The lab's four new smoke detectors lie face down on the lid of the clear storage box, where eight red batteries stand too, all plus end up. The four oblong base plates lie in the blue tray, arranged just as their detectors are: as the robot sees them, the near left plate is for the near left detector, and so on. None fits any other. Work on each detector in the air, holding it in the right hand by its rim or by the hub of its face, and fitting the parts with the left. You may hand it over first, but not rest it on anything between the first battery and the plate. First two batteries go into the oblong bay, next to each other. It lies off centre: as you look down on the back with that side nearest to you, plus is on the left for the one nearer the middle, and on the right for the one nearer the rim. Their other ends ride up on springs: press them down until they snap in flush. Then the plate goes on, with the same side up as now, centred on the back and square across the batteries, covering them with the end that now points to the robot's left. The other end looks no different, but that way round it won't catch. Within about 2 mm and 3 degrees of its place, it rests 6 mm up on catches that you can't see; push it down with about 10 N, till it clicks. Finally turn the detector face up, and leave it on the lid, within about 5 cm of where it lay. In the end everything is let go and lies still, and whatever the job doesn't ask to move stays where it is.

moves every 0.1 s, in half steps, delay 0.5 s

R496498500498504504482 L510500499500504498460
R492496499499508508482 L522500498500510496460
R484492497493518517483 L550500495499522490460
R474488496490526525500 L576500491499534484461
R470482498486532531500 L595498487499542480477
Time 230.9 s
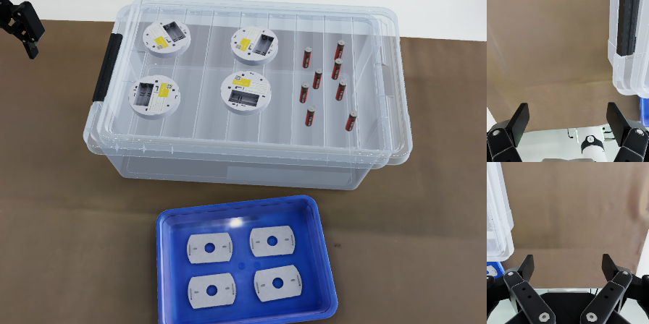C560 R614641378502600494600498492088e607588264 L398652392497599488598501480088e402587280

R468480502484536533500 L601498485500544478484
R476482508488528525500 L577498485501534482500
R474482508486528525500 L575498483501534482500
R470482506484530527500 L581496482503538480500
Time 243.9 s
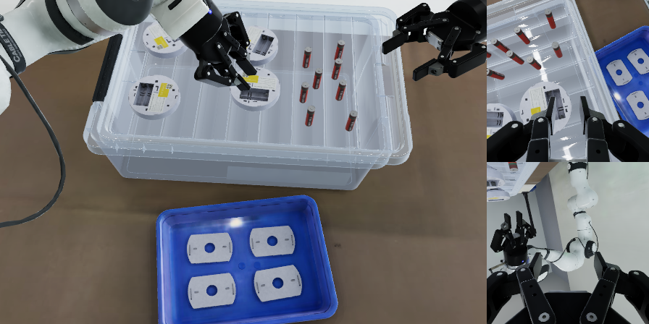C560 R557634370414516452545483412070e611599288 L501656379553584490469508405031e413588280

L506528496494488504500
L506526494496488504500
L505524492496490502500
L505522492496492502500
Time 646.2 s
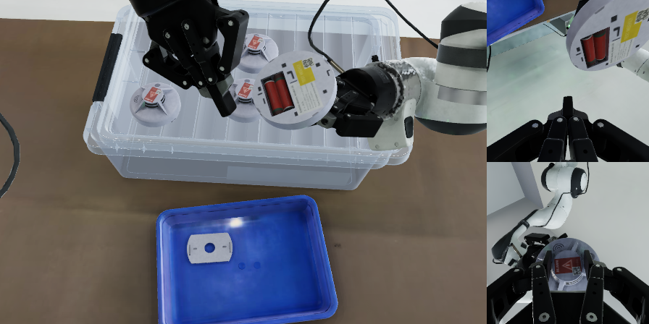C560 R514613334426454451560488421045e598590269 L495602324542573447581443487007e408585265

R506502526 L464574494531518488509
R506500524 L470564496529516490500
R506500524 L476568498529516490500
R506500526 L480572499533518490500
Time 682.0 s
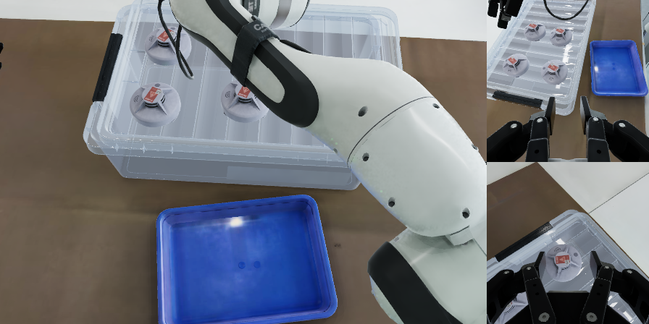C560 R468637420448572546567500574061e560618290 L414622362573566516516506402032e382590234

R578508433500492500500
R586506432502494500500
R568504439502494500500
R570500435502492502500
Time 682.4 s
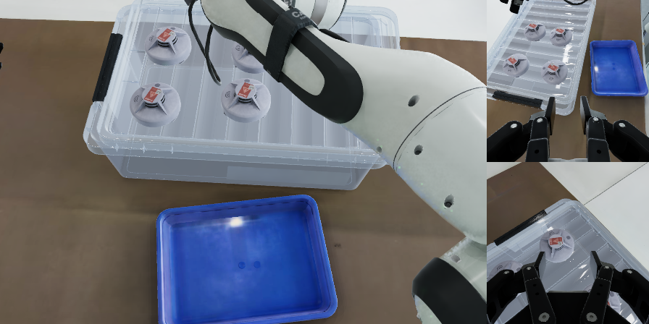C560 R480636415449573546567501574061e567605281 L414622362573566516516506402032e382590234

R574500433502492502500
R583500430504492502500
R566500437504492502500
R568498433504492502500
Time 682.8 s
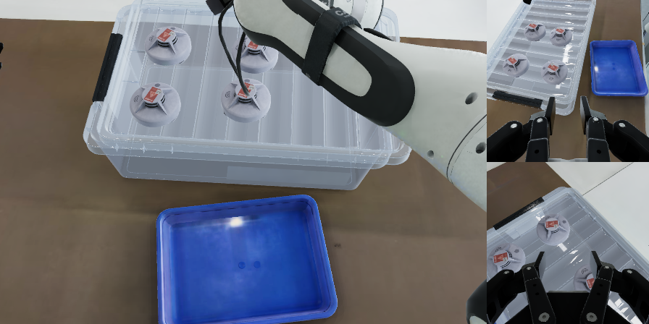C560 R492636409450573545568501574061e576597273 L414622362573566516516506402032e382590234

R569498431504492502500
R579498430504492502500
R560498438504492502500
R564496435504492504500
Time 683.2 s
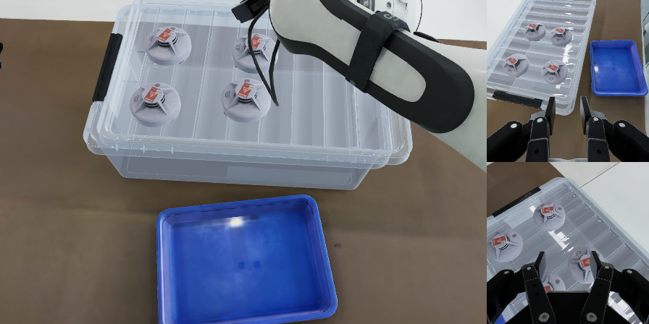C560 R502636405450574545568501574061e584592269 L414622362573566516516506402032e382590234

R568494435504492504500
R580494432504494502500
R564494441504494502500
R566492439504494504500
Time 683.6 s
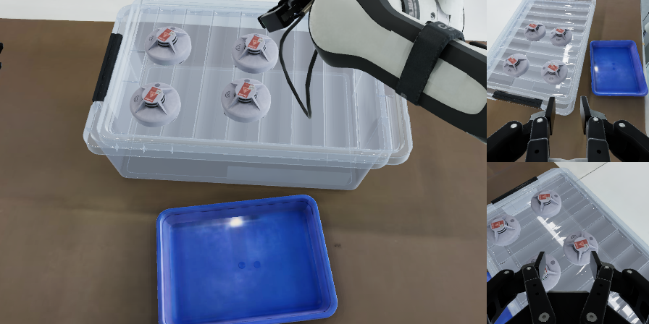C560 R514636399450574545567501574061e595588262 L414622362573566516516506402032e382590234

R568490435504494504500
R576492433504494504500
R558492440504494504500
R552490438504494504500
